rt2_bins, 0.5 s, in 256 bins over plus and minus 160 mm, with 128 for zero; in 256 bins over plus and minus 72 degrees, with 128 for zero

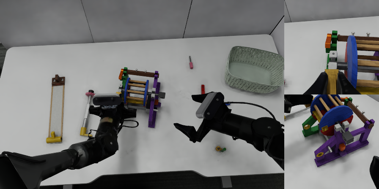R 264 -119 207, 50 69 -52, 81 -59 -1, 99. L 345 95 151, 87 -11 -49, -13 -99 1, 10. Camera 14 11 861, 43 0 -90, -4 -100 -2

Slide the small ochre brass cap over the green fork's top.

0 128 128 128 128 128 128 0 123 129 128 128 129 125 255
